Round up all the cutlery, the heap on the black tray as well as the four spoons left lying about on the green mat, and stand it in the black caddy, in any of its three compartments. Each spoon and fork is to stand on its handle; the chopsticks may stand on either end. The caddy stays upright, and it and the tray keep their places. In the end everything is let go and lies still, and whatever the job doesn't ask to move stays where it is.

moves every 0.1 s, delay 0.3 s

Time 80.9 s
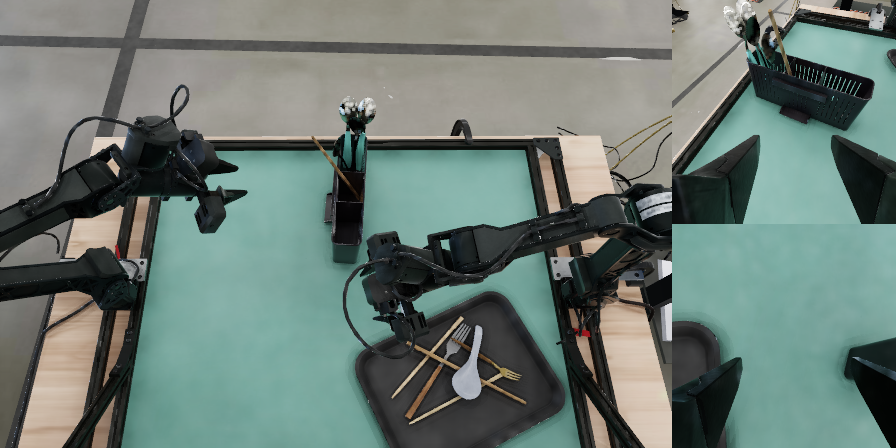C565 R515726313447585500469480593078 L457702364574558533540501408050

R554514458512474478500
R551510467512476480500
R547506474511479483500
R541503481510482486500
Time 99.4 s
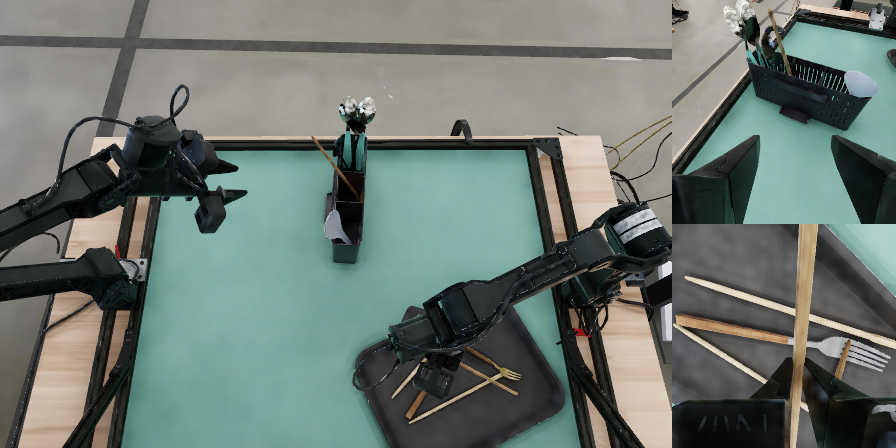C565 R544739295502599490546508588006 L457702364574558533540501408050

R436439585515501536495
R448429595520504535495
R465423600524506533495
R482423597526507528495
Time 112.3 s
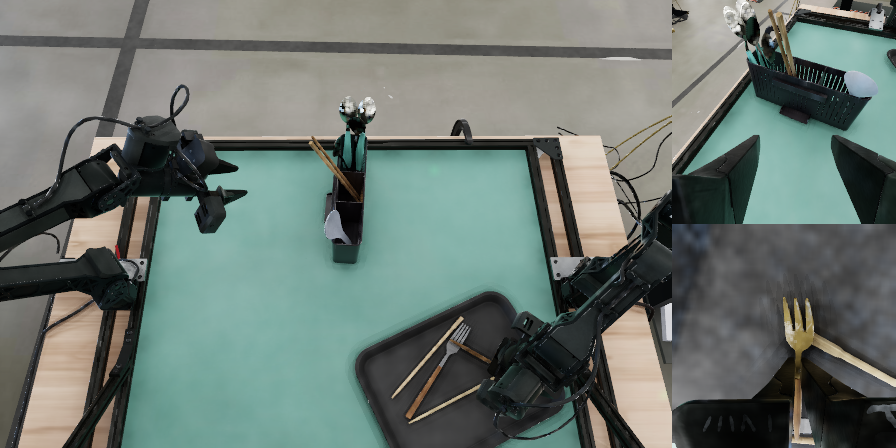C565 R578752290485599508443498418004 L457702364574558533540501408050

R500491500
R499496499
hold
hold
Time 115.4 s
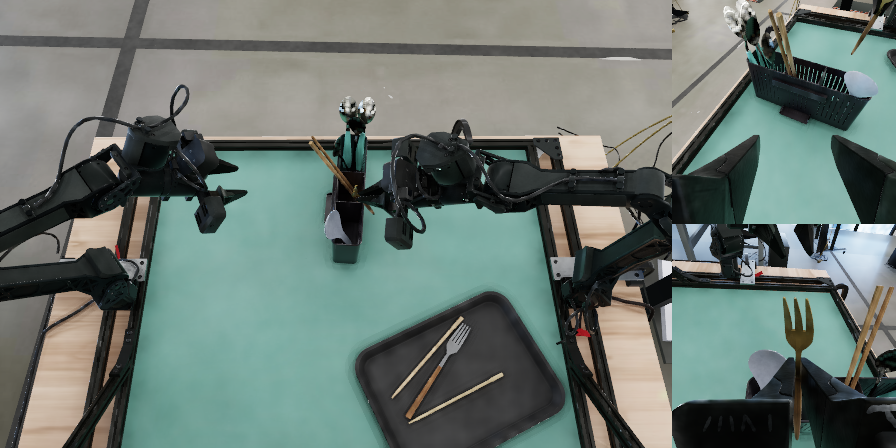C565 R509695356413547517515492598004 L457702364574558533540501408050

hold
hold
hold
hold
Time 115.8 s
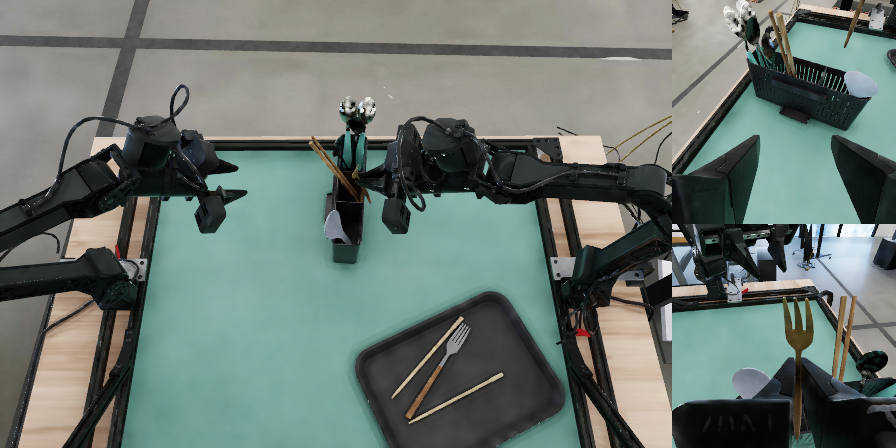C565 R509692361412542521522498598004 L457702364574558533540501408050

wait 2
R495502502
R490505504
R487507504
R487506504
R487507504
R488505504
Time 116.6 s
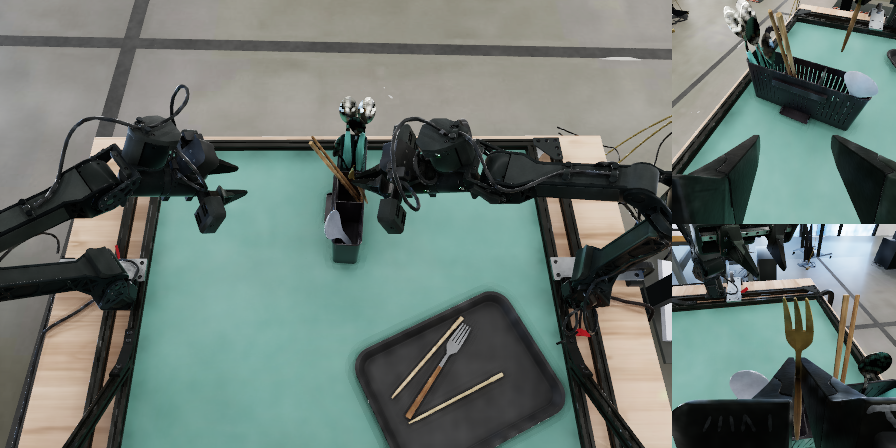C565 R506694361412543521522498598004 L457702364574558533540501408050

R490507503
R491510503
R492512503
R495513502
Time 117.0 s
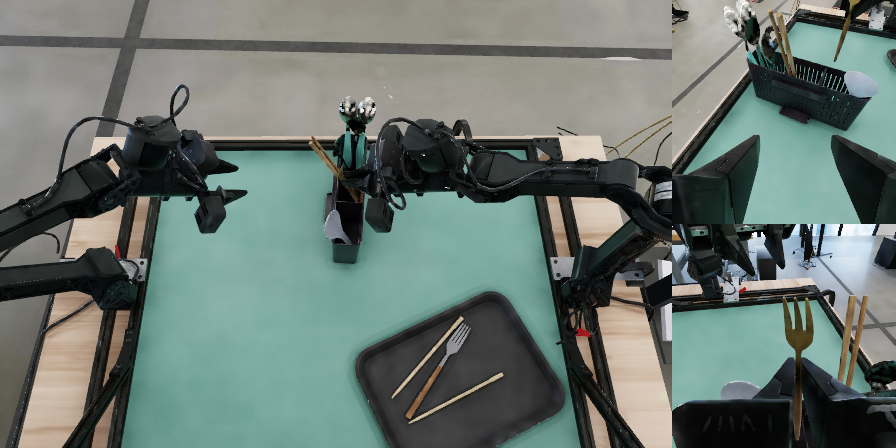C565 R502696363412543521522498598004 L457702364574558533540501408050

R498514501
R500516500
R500515500
R500516501
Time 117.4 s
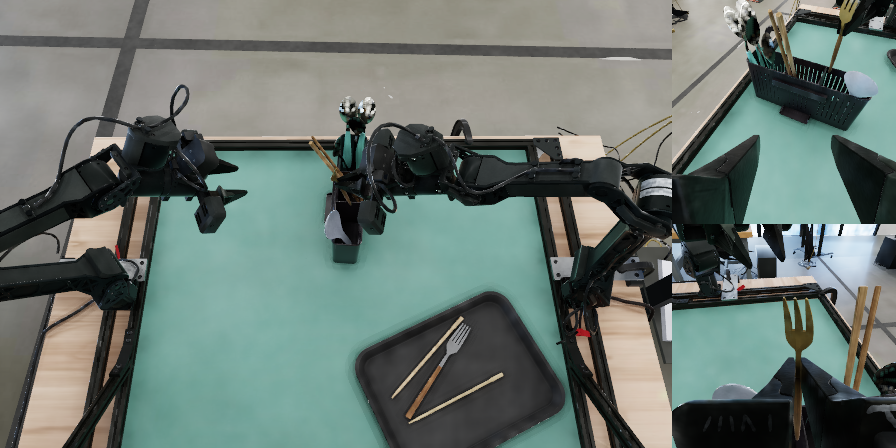C565 R499701364412542520522498598004 L457702364574558533540501408050

R500515500
R500513500
R500513500
R500514500
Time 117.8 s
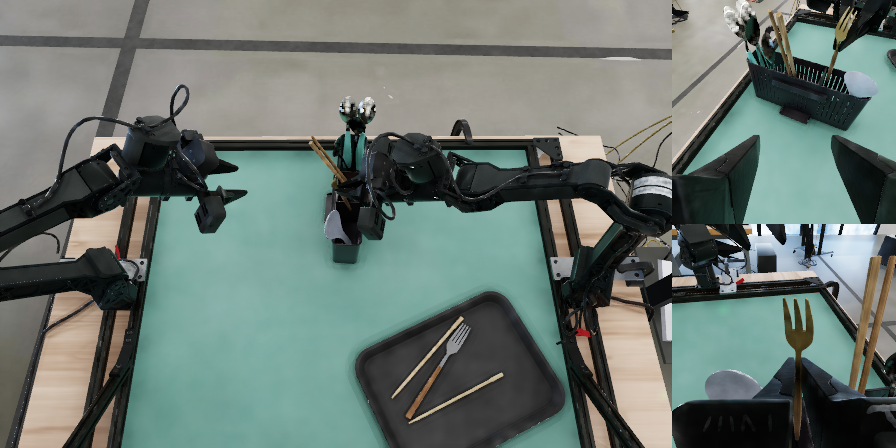C565 R499707364412542520522498598004 L457702364574558533540501408050

R500517500
R500516500
R500515500
R500516500
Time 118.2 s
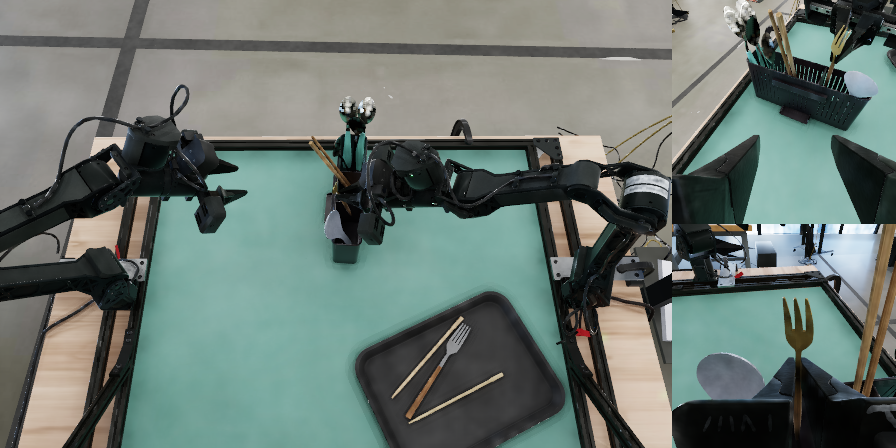C565 R500712364412542520522498598004 L457702364574558533540501408050

R500514500
R501510500
R501507500
R501505500500500499514
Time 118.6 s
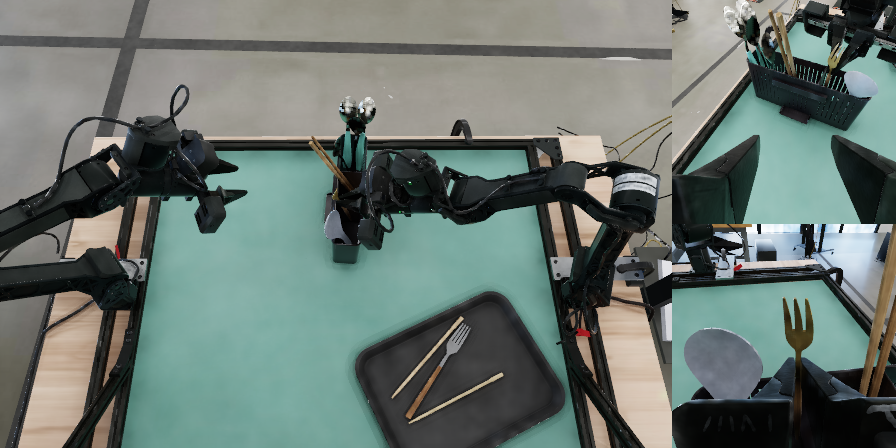C565 R500718364412542520522498598004 L457702364574558533540501408050

R500501500500500500512
R500501501500500500509
hold
hold
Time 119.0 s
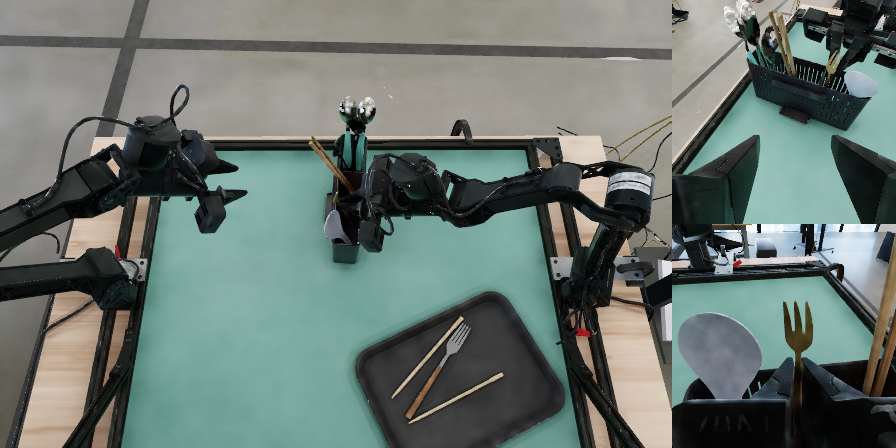C565 R500720364412543520522498598010 L457702364574558533540501408050

hold
R504495499
R507491498
R509490498
R509490498500500500509
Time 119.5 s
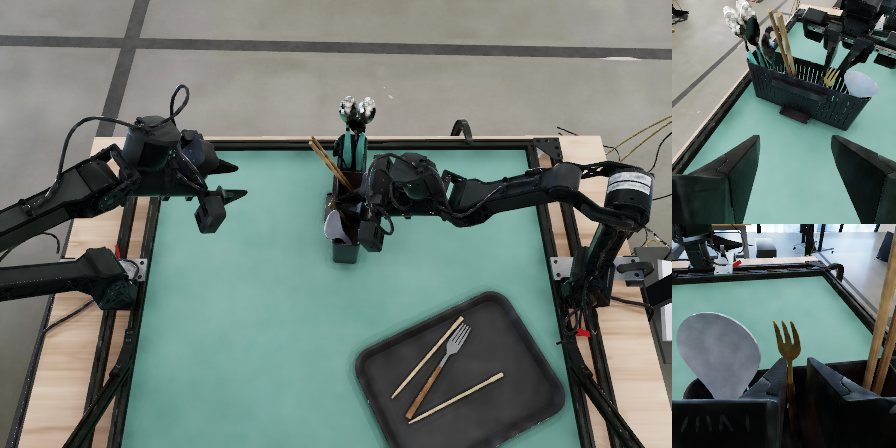C565 R500720364412543520522498598015 L457702364574558533540501408050

R509489498500500500509
R509489497500500500506
R510489498
R510489497
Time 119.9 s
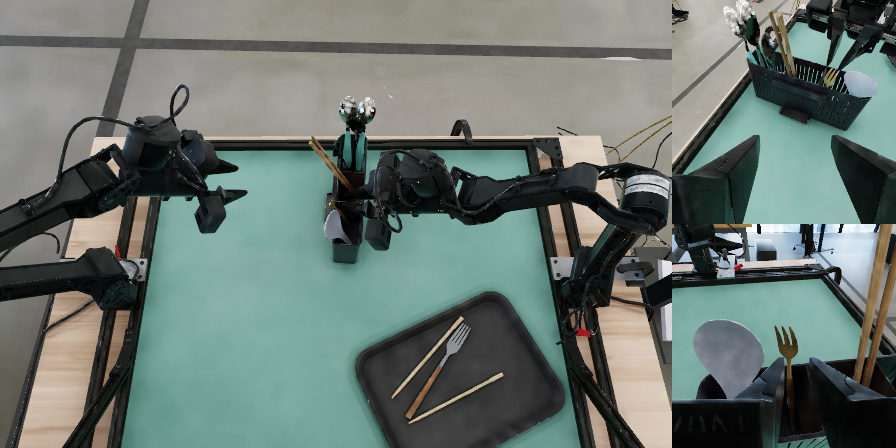C565 R503716363412543520522498598020 L457702364574558533540501408050

R510489498
R508491498
R508490498
R509490498
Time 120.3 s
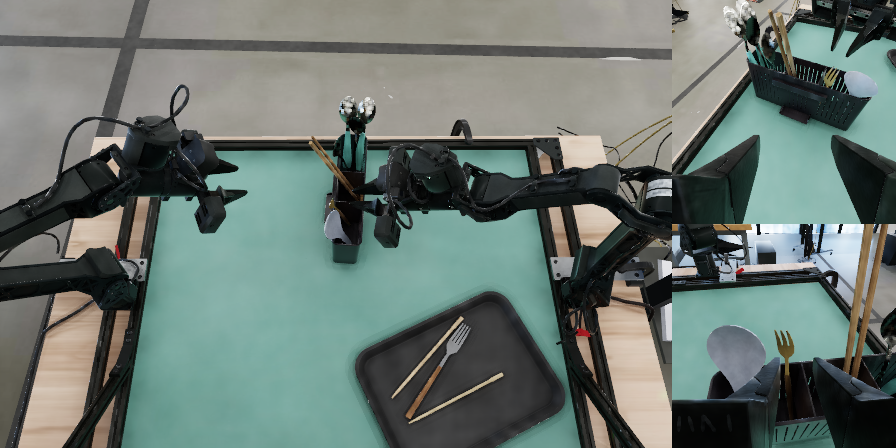C565 R507711362412542521522498598023 L457702364574558533540501408050

R509489498
R509489498
R510488498
R510489497
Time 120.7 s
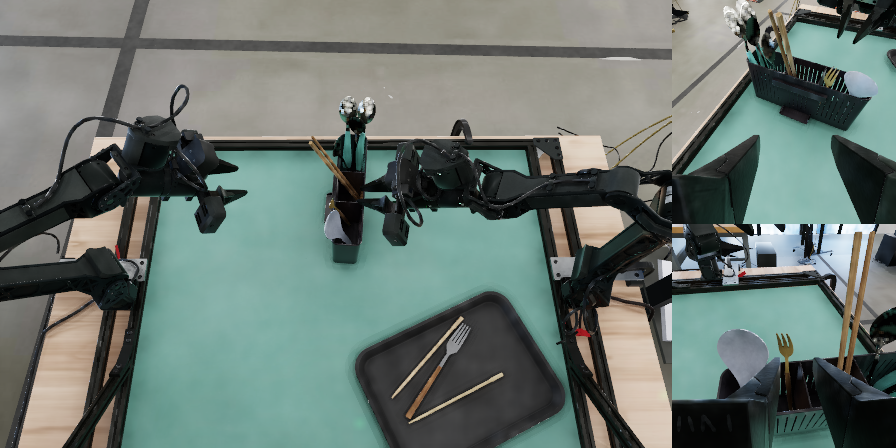C565 R510707361412542520522498598023 L457702364574558533540501408050

R508491498
R504496499
hold
hold
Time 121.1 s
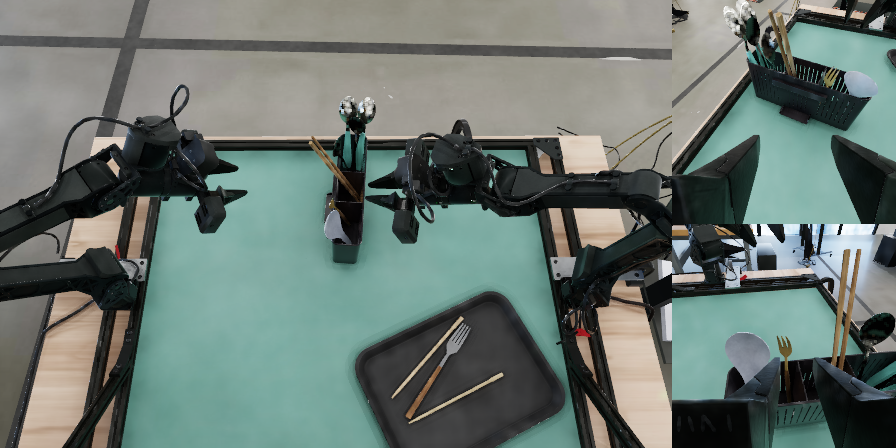C565 R514703361412542520522498598023 L457702364574558533540501408050

hold
R499501498500500499500
R496505493500498496500
R493512485499496493500
R490518478499494489500
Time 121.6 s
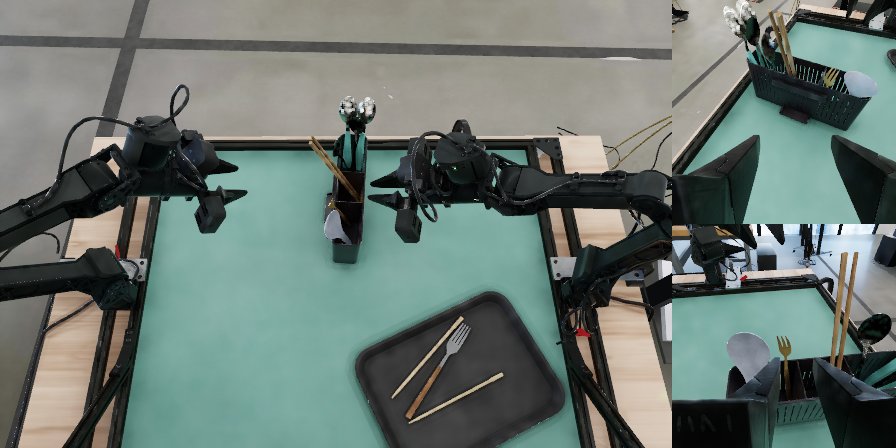C565 R515702361412543520522498598023 L457702364574558533540501408050

R489523470499492486500
R490527464499490483500
R492530458500488481500
R496533452501487478500
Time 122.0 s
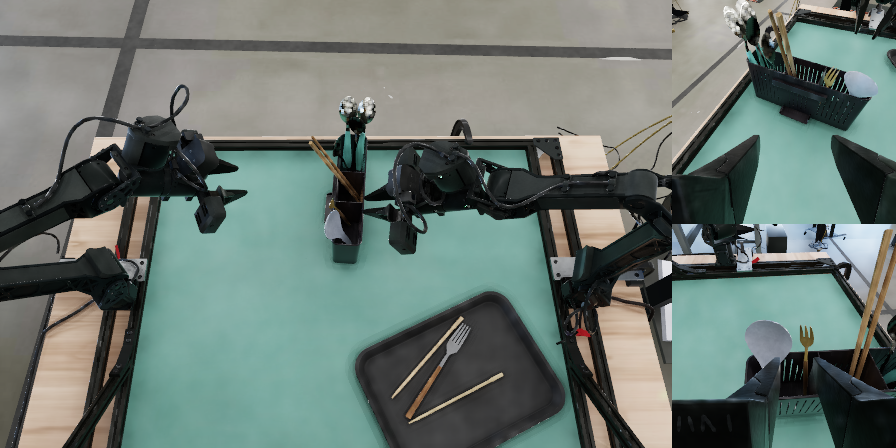C565 R511707354416553514515498599023 L457702364574558533540501408050

R500533448503485477500
R506533446504484476500
R511530445505483476500
R518529446506482475500
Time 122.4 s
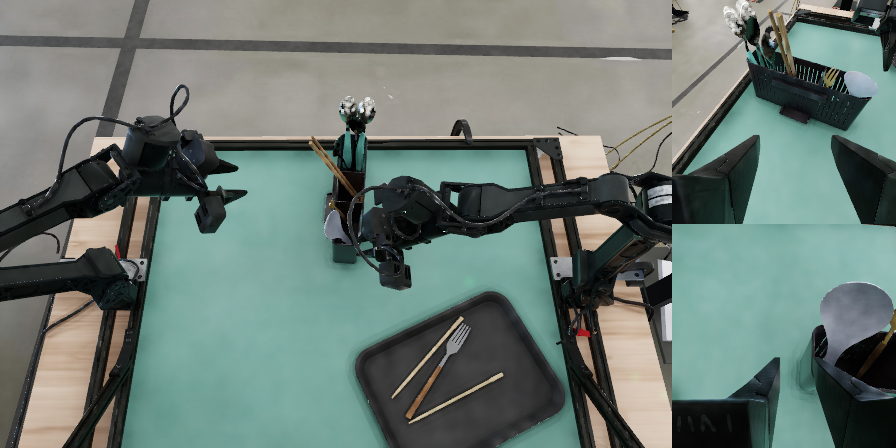C565 R508719336432574501496495600023 L457702364574558533540501408050

R523526448508482476500
R527522452509481477500
R529518457509482478500
R530515462510483479500
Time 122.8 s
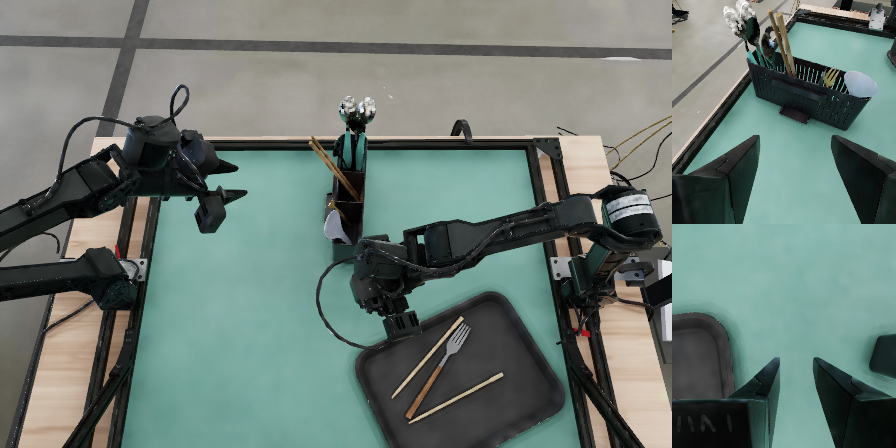C565 R513732313462592494470494595023 L457702364574558533540501408050

R530511467510484482500
R528508473509485484500
R525506478508486486500
R520503483507489489500
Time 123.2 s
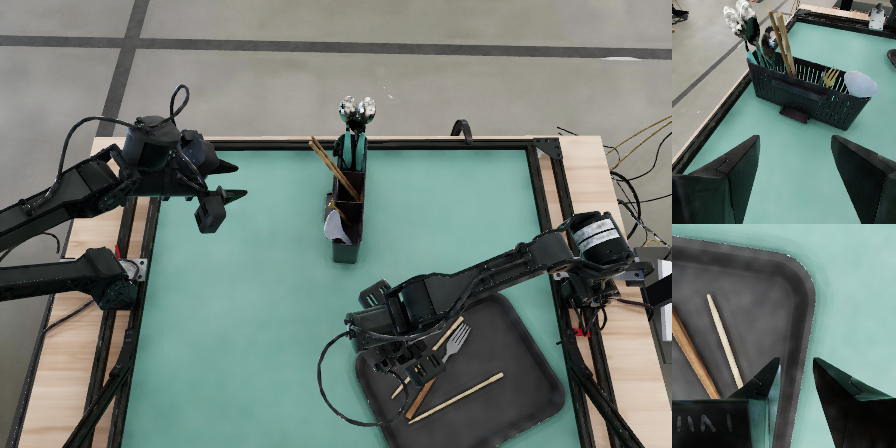C565 R525739296491600501446495584023 L457702364574558533540501408050

R515502488505492492500
R509501493503495495500
R504501498
hold
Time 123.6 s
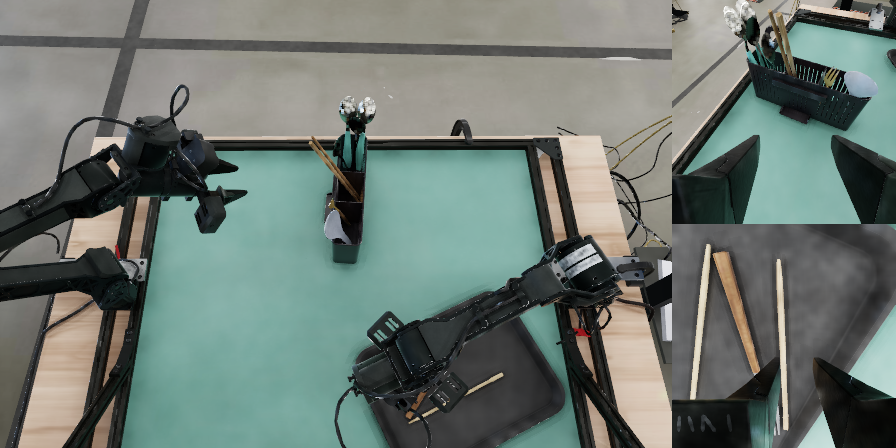C565 R534741287508599511431498572023 L457702364574558533540501408050

hold
hold
hold
hold
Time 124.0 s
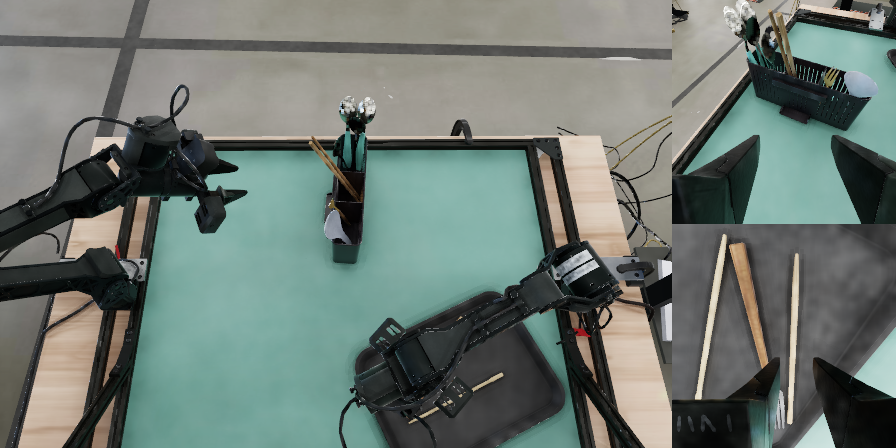C565 R536742286511599513429498570023 L457702364574558533540501408050

R501506502
R502512502
R502514503
R503513503
R502513503
R501513502
R501512501
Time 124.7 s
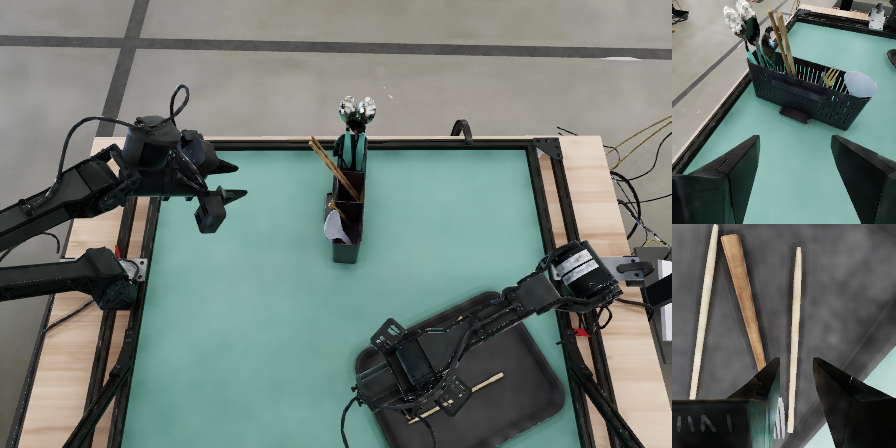C565 R537746287511599513429498570023 L457702364574558533540501408050

R501511501
R501510501
R501507501
R500504501
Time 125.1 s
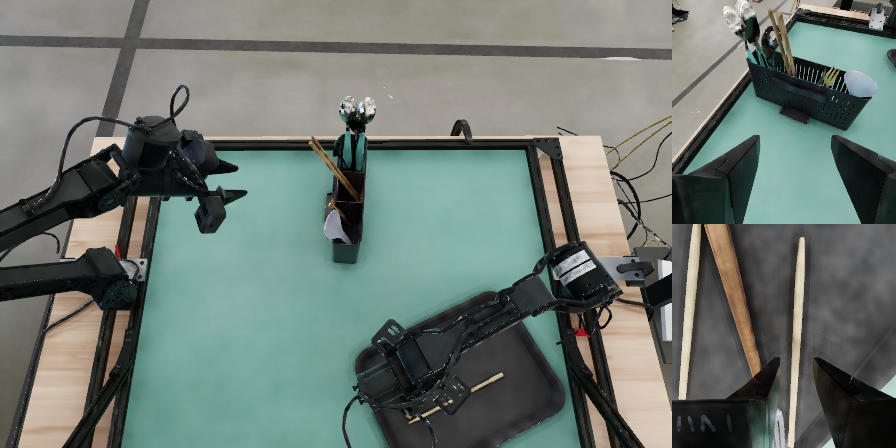C565 R537751288511599513429498570023 L457702364574558533540501408050

R500503501
R501502502500500500477
R500500500500500501477
R500500500500500500488
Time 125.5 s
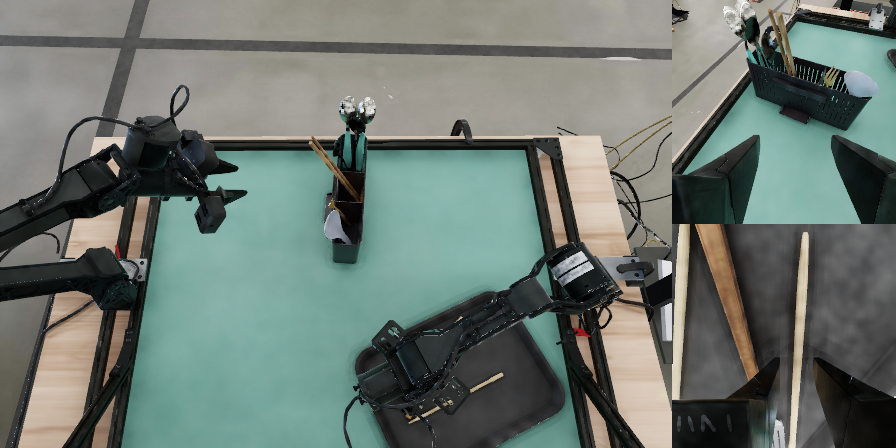C565 R538753288511599513429498570023 L457702364574558533540501408050

hold
hold
hold
R500494500
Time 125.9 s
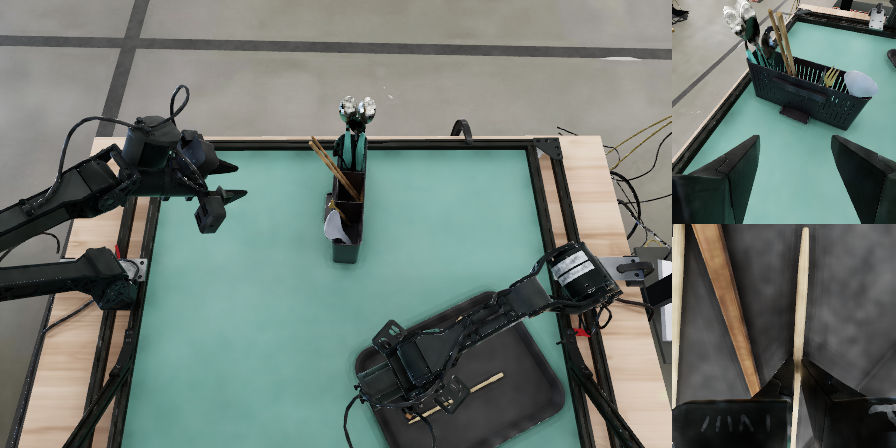C565 R538754288510599513429498570005 L457702364574558533540501408050

R500488500
R500485500
R501485500
R501486500
R500492501
R500497500
